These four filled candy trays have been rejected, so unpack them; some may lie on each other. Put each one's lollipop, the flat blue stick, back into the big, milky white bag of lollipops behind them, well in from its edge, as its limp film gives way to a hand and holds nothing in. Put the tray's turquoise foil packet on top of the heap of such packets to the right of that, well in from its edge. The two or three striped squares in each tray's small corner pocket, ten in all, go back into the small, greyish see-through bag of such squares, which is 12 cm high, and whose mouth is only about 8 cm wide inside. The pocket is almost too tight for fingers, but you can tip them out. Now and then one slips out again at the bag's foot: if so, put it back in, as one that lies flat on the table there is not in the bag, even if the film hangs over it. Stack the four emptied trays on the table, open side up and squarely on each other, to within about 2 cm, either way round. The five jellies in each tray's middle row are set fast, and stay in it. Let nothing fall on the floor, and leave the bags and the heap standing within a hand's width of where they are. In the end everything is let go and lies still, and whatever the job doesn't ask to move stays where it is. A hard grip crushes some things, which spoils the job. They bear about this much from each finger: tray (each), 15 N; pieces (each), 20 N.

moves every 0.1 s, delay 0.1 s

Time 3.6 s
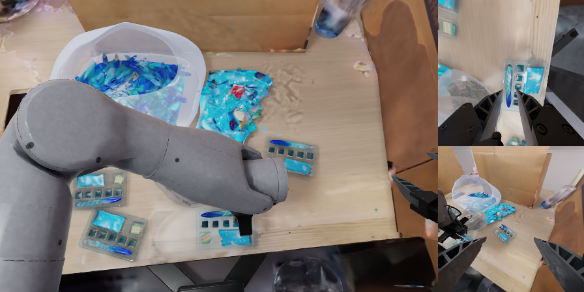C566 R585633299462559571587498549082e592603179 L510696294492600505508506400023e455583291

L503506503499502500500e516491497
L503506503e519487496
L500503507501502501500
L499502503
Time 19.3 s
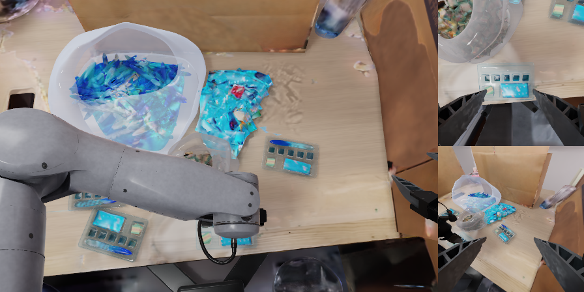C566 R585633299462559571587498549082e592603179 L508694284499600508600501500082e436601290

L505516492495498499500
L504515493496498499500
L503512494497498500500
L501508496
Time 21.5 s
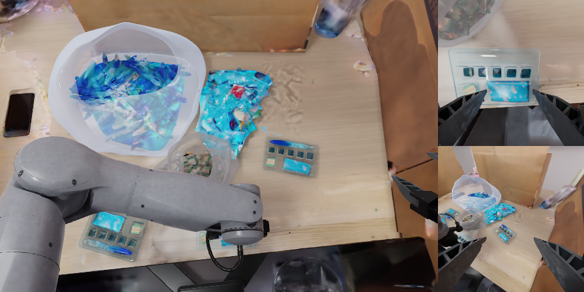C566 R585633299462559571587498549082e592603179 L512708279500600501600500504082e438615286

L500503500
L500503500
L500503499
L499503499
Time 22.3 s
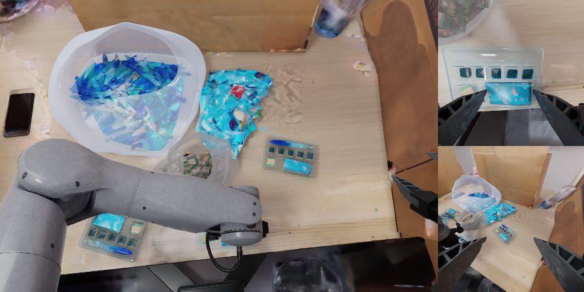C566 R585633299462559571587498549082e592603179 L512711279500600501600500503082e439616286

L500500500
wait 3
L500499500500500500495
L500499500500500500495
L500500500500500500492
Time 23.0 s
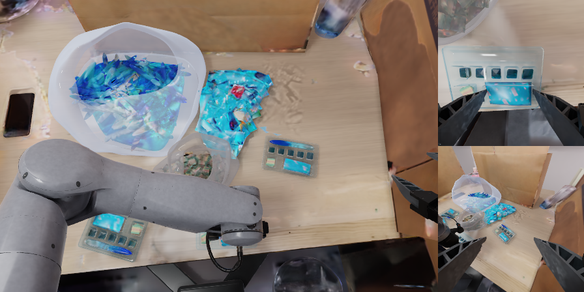C566 R585633299462559571587498549082e592603179 L512711279500600501600500503080e439616286

L500500500500500500492
L500500500500500500492
L500500500500500500492
L500500500500500500495
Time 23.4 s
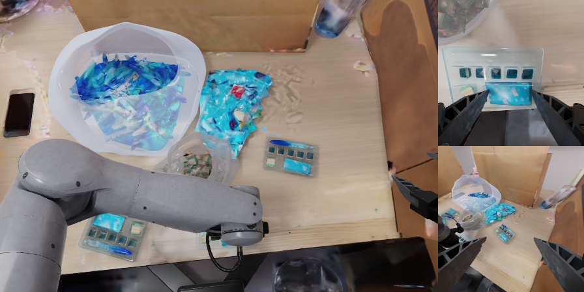C566 R585633299462559571587498549082e592603179 L512711279500600501600500503073e439616286

L500500500500500500495
L500500500500500500506
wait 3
L500493500
L500487500
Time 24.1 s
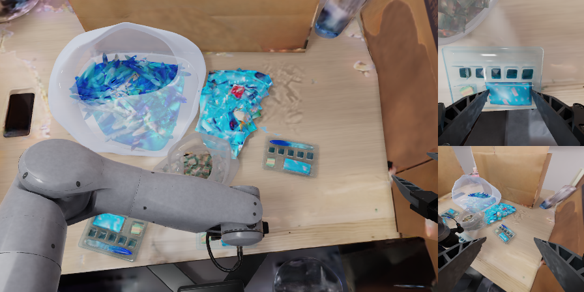C566 R585633299462559571587498549082e592603179 L512710279500600500600500503072e439616286

L500479506501501500500
L499474510502501500500
L499469513503501499500
L499467514
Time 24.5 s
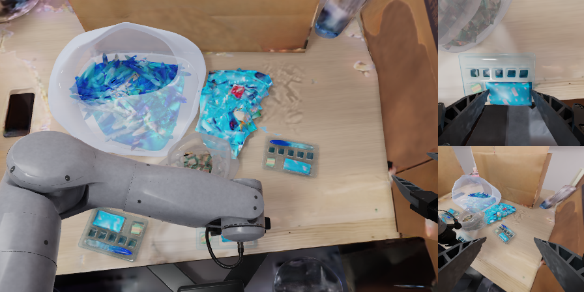C566 R585633299462559571587498549082e592603179 L512702281500600502600500502072e437611288

L499467515503501499500
L500467516504501499500
L499468516503502500500
L499468519504502500500
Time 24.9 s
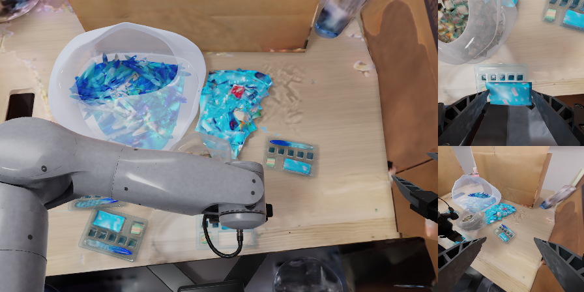C566 R585633299462559571587498549082e592603179 L511689287501600505600499501072e434604289

L499471522505502499500
L499473524505502499500
L497477528506502499500
L498480531507503499500
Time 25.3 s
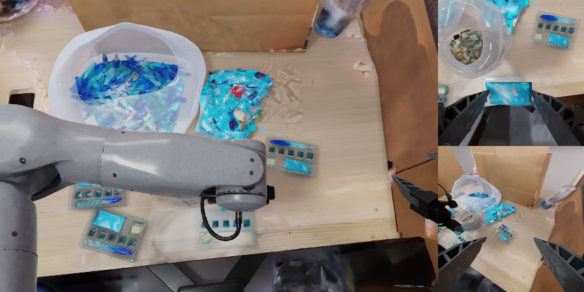C566 R585633299462559571587498549082e592603179 L511677295503599512600498497072e432597290

L497486534508503499500
L498489536509503499500
L497494536509503499500
L496497536508503499500
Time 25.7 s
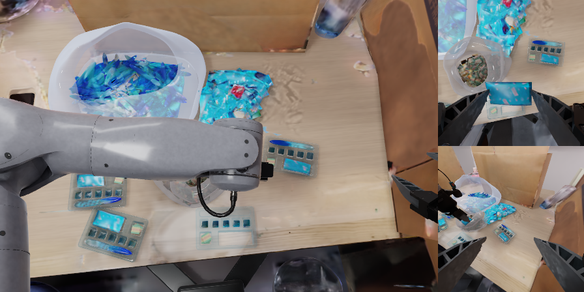C566 R585633299462559571587498549082e592603179 L511672309506597523600496491072e430593290

L495499535508503499500
L496499536509503499500
L496500535508504499500
L495500536508504499500
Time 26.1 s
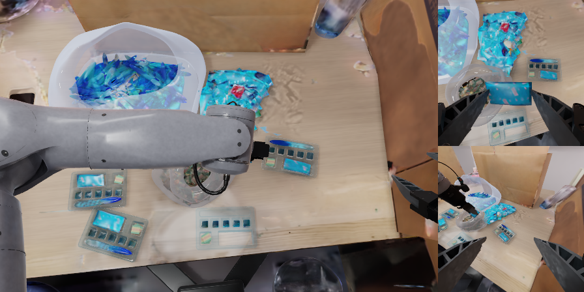C566 R585633299462559571587498549082e592603179 L511671324510593535599495484072e429592290

L494500536509503499500
L495500535509503500500
L495501535508503500500
L496501535508503499500
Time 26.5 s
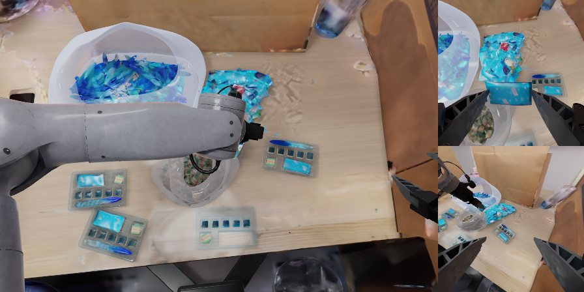C566 R585633299462559571587498549082e592603179 L510671338514588546597496478072e428592289

L496503535508503499500
L495505534508503499500e499512499
L496508533508503500500e501515499
L496512531506503499500
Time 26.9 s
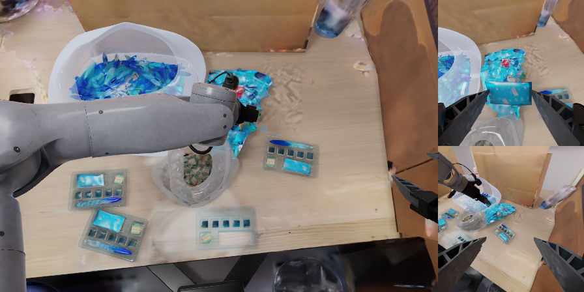C566 R585633299462559571587498549082e592603179 L510671353519581556596497471072e428594289

L497516530506503499500
L495520529506502500500
L496524525505502500500
L496526523504501500500
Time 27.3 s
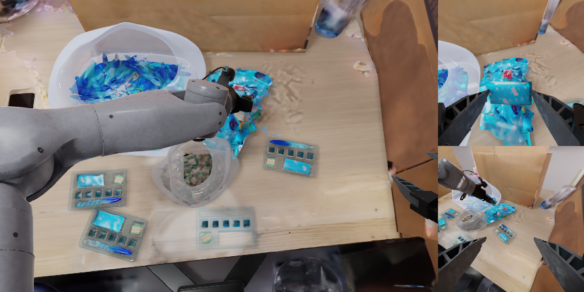C566 R585633299462559571587498549082e592603179 L509678366524575562594498466072e431599289

L496530520503501500500
L497529517503501500500
L497520510e508517497
L498517507e507516497
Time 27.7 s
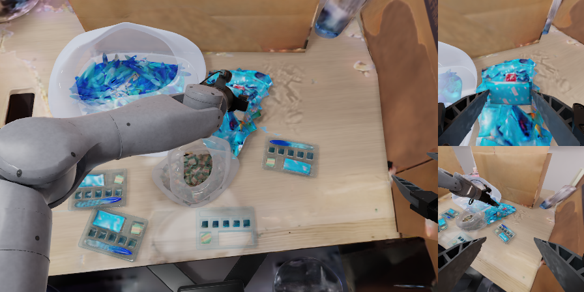C566 R585633299462559571587498549082e592603179 L509688374525571566593500464072e437606289

L500516507501500499500
L499516506
L499514504
L499509503
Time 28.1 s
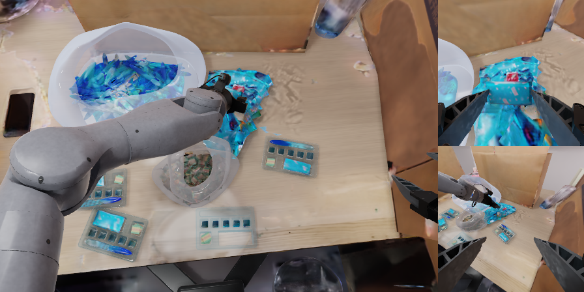C566 R585633299462559571587498549082e592603179 L509694377526570566593499464072e440611288

L499507502
L499507503
L499508503501500500500
L499508502
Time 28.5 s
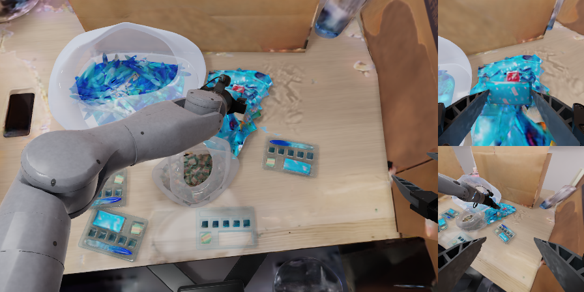C566 R585633299462559571587498549082e592603179 L509697378526570567593499464072e442613288

L498508502
L499507502
L499504501500500501514
L499502500500500501510
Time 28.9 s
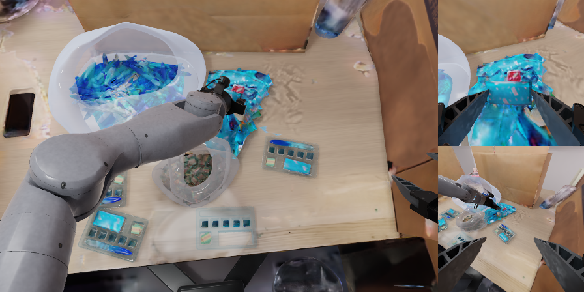C566 R585633299462559571587498549082e592603179 L509699379526570567593499464074e444614287

L499501500500500500507
hold
hold
hold
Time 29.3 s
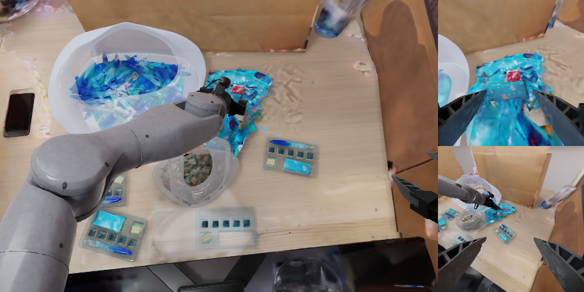C566 R585633299462559571587498549082e592603179 L509699379527570567593500464082e444614287

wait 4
L500494497500501501500
L501488494499502502500
L503480489498504502500
L503474485498505502500
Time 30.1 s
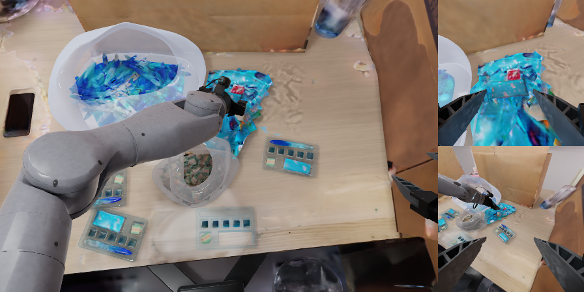C566 R585633299462559571587498549082e592603179 L508697377526571565592501462082e441612288

L503472481498506504500
L504472478497508505500
L505474475496510505495
L503475474496510506495
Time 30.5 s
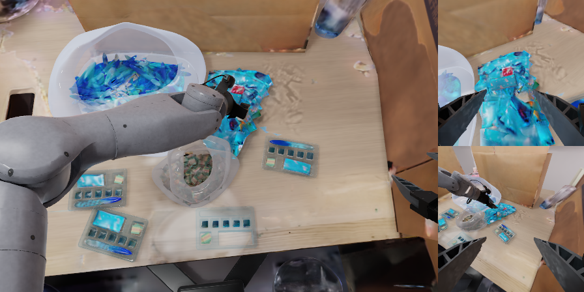C566 R585633299462559571587498549082e592603179 L509687368527576559588505453081e434603289

L504479471495510507492e486485499
L505482469495511507492e488487499
L506486467495512507494
L505489466494513508500
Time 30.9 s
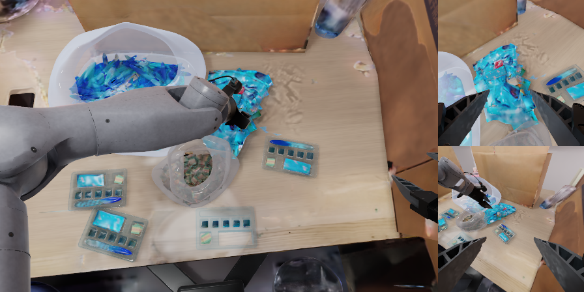C566 R585633299462559571587498549082e592603179 L510680355527583549579510439071e429596289

L504493465494514508500
L504496465494514509500
L504498465493514509500
L506498464493514509500
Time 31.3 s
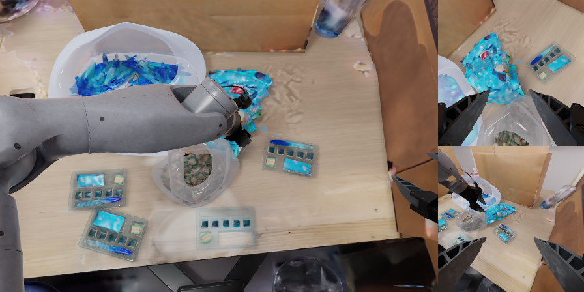C566 R585633299462559571587498549082e592603179 L511678340524590535564513424070e429590290

L504499465494514509500
L505499464494514509500
L504500464494514510500e520476502
L505501464493515509500e524473502
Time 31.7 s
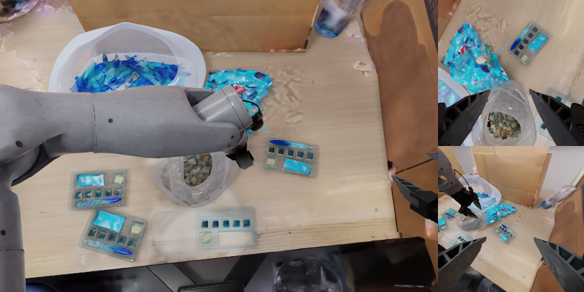C566 R585633299462559571587498549082e592603179 L512678326517596522546512412070e433585290

L503504467495514510500
L502507467495513509500
L504512464494513508500
L503515467494512508500e530489499
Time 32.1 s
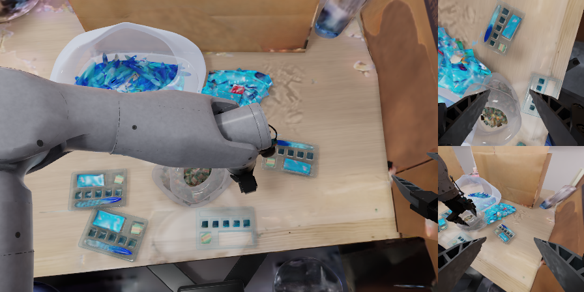C566 R585633299462559571587498549082e592603179 L513680311507599511526509404070e442579291

L503520469494511507500e533490499
L500522476497509507500
L501526478497507506500
L502527479497506505500e527505498
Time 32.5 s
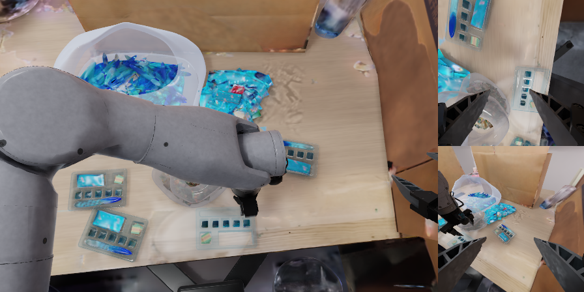C566 R585633299462559571587498549082e592603179 L514689300499600503511503401070e452577290

L501518487498504503500e524496496
L498514493500503502500
L499515495500502502500
L500516492
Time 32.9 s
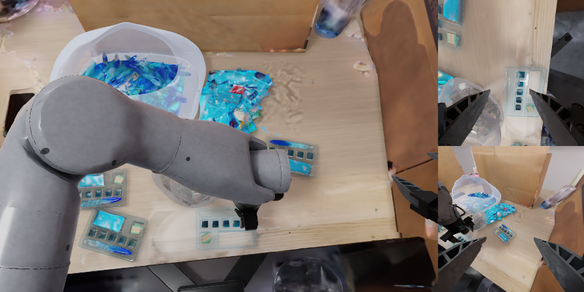C566 R585633299462559571587498549082e592603179 L514696295495600501506502400070e460579290

L501513493499501501500e512503498
L500508496e511498497
L499506498
L499506498500501501500
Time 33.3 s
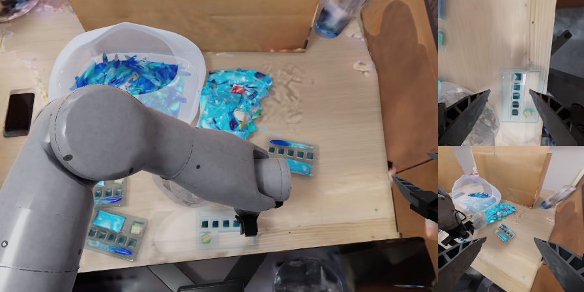C566 R585633299462559571587498549082e592603179 L514701292494600500505501400070e464581289

L500507496
L501507497
L500507497500501500500
L500506497
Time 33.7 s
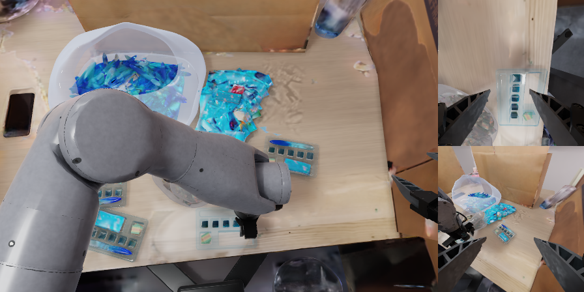C566 R585633299462559571587498549082e592603179 L514704291494600500504500400070e465583289

L500503498
hold
hold
hold
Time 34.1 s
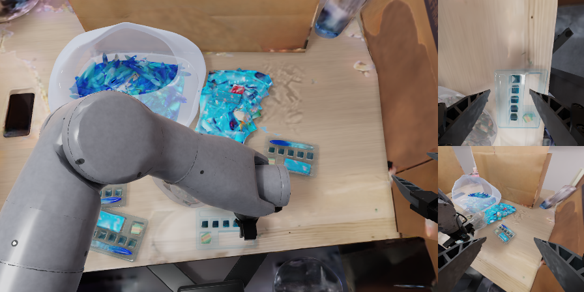C566 R585633299462559571587498549082e592603179 L514705291494600500504500400070e465584289

hold
L500503500
L500506500499500501500
L500505499
L500505500
L500506500
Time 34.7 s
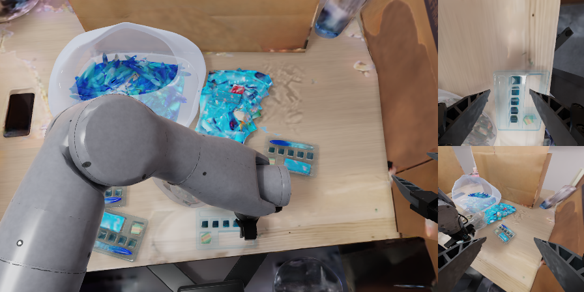C566 R585633299462559571587498549082e592603179 L514706291493600500504500400070e466585289

L500504499
L500504499
L500506500
L500505500
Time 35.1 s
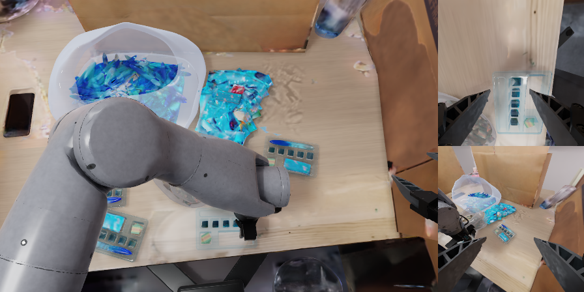C566 R585633299462559571587498549082e592603179 L514708291493600500504500400070e467586289

L500502499
L500501499
L500502500
L500502500
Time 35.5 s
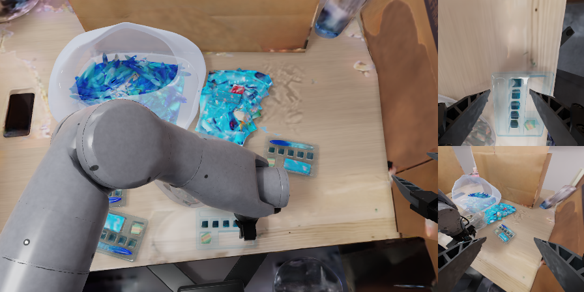C566 R585633299462559571587498549082e592603179 L514709291493600499504500400070e467587289

L500501499500500500495
L500501499500500500495e497504501
L500501499500500500492
L500500499500500500492
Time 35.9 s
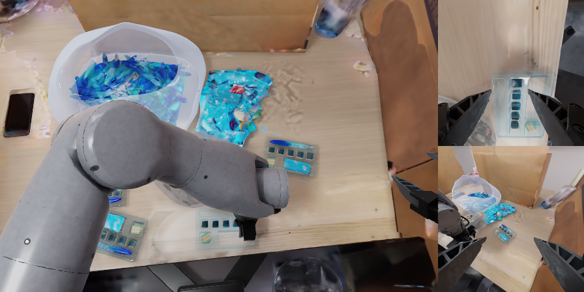C566 R585633299462559571587498549082e592603179 L514710291493600500503500400064e467588289

L500500500500500500492
L500500500500500500492
L500500500500500500492
L500500500500500500492
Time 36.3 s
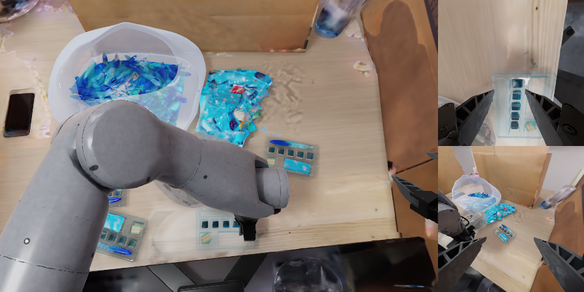C566 R585633299462559571587498549082e592603179 L514710291493600500504500400054e466588289

L500500500500500500495
L500500500500500500495
L500500500500500500506
hold
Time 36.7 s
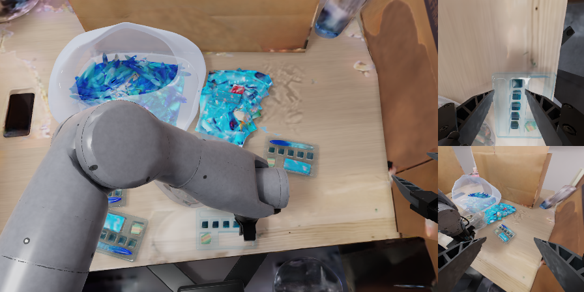C566 R585633299462559571587498549082e592603179 L514710291493600500504500400053e466589289

hold
hold
L500494500
L499487500
L498478502501498497500
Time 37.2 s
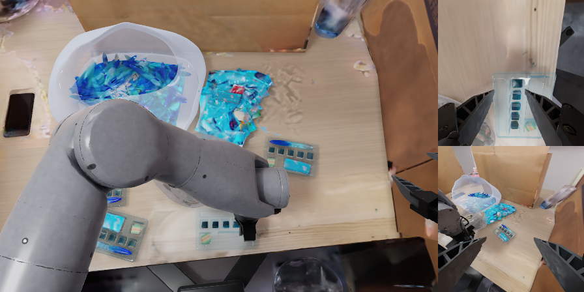C566 R585633299462559571587498549082e592603179 L514708291493600499503500400053e465587289

L496473503502495495500
L494469504502492493500
L493467505502491491500
L491466506503490490500
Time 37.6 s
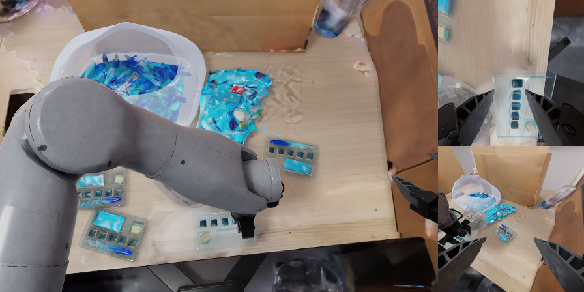C566 R585633299462559571587498549082e592603179 L513698292501600501512501401053e456579290

L491466506503489490500
L491466505503490490500
L492466506503490490500
L491466506503490489500
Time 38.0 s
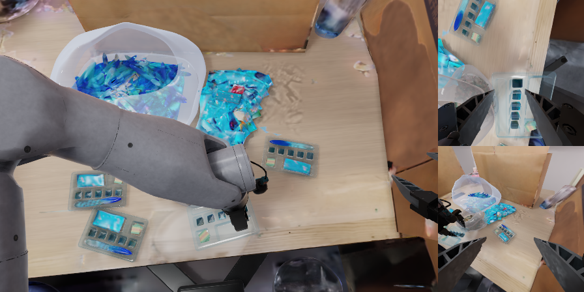C566 R585633299462559571587498549082e592603179 L509684294515599507528502404053e440570288

L491466507503490489500
L489469511504490488500
L490470516506490487500
L487475520507490487500
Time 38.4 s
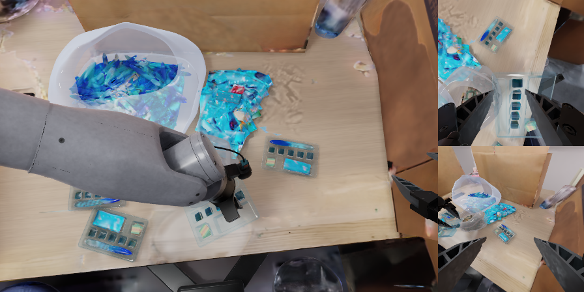C566 R585633299462559571587498549082e592603179 L506671298531594515541501409053e424564283

L487478523507491487500
L485482525507492487500e458513480
L486484528508493486500e460517480
L486487526508492485500
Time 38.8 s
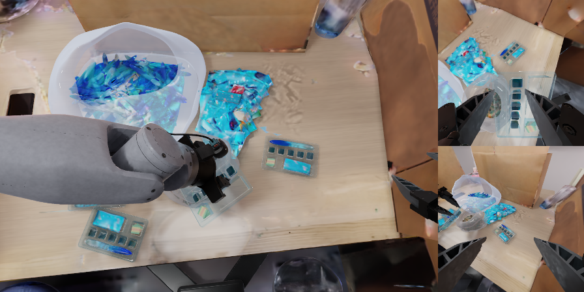C566 R585633299462559571587498549082e592603179 L501661309546584530552502415053e407566275

L485488525509492486500
L483491519509491488500
L482492516509489489500
L481495510509488490500
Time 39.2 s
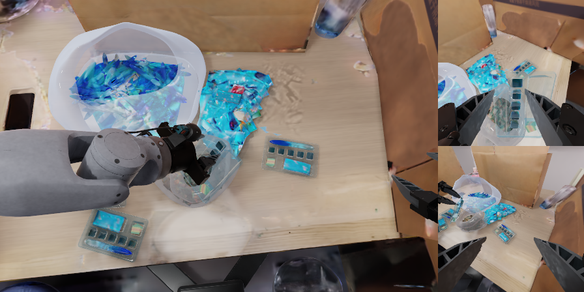C566 R585633299462559571587498549082e592603179 L496656320556567548563503422053e395572267

L480497506509487491500
L481499500508487492500e483523484
L481500498508486493500e486524486
L481500497508486492500
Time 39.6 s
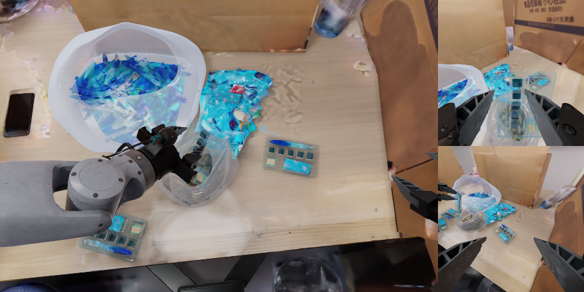C566 R585633299462559571587498549082e592603179 L487653323553551568577505437053e388579261

L482501496508487492500
L481502497508486493500
L482503497508486493500
L485504496509489492500
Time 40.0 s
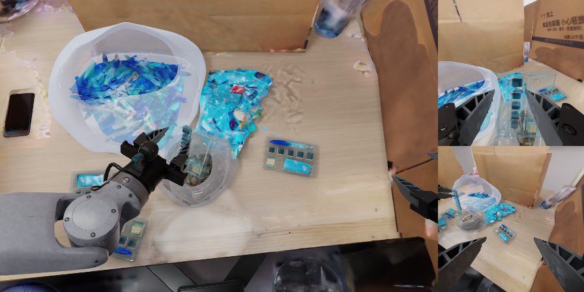C566 R585633299462559571587498549082e592603179 L479651324541534585589504455053e386588259

L487505495511491493500
L491507497506495497500
L497509495507498496500
L496503496514498494500
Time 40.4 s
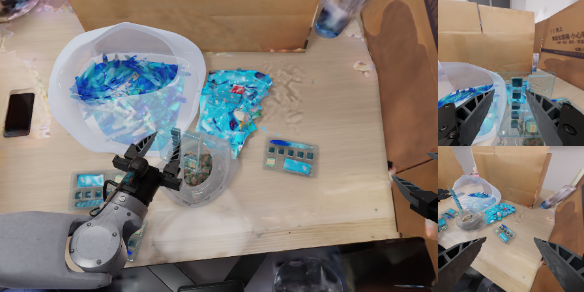C566 R585633299462559571587498549082e592603179 L474651323534517593594501466053e387596260

L497511495514499494500e505536497
L499509498515500495500e506538494
L499509500516499495500
L500509501516499494500
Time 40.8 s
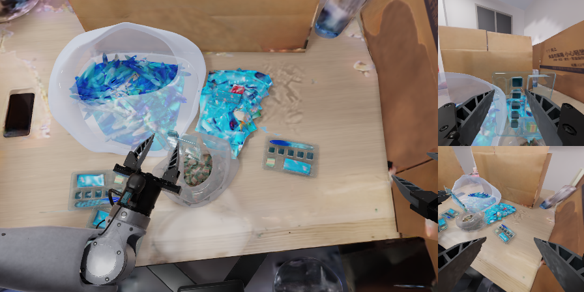C566 R585633299462559571587498549082e592603179 L473652322533491594594501467053e389609259

L501510500516500494500e512540489
L501510500516500495500e512542483
L497512499512499496500
L499509499509499497500
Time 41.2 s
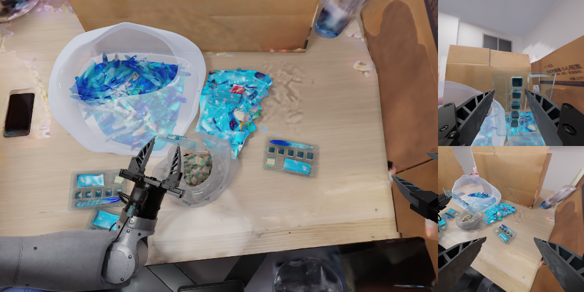C566 R585633299462559571587498549082e592603179 L474654322531465588594500467053e394623256

L500505500504500498500
L501503500e500507492
Le499505492
L498501501
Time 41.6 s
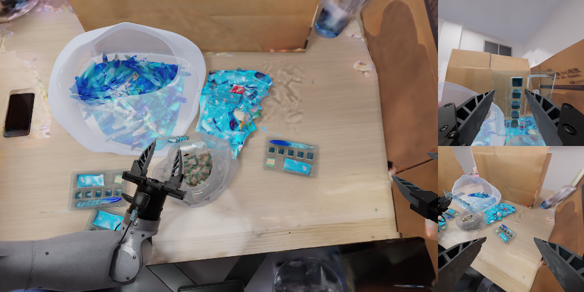C566 R585633299462559571587498549082e592603179 L474655322531459586594500466053e397628254

hold
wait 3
L502498501497501502500
L504496502495503503500
L506491503492506504500
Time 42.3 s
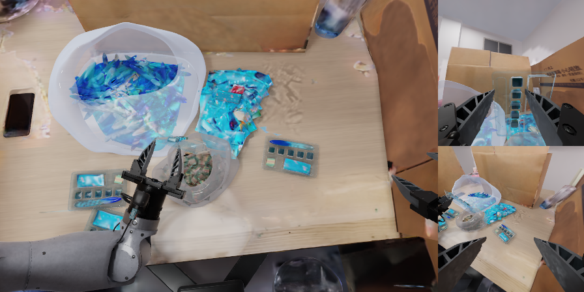C566 R585633299462559571587498549082e592603179 L474655323532463587594500466053e395626253

L507490504489507506500e480475491
L508485504488508507500e478471488
L506484505486508506500
L508483504487509506500
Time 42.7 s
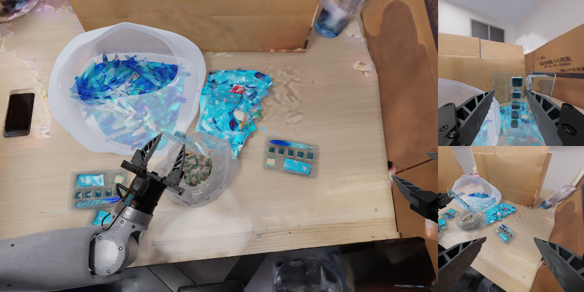C566 R585633299462559571587498549082e592603179 L477653324544484588590502455053e388616251

L510485503488509507500
L512487500488508508500
L514488498488508509500
L517491495488509509500
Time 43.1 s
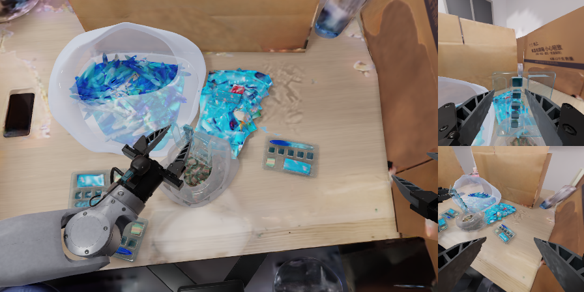C566 R585633299462559571587498549082e592603179 L482650325556508583583502444053e382604249

L518491495489509509500
L520493492489509509500
L522494490490509510500
L525497487490509510500e505494513
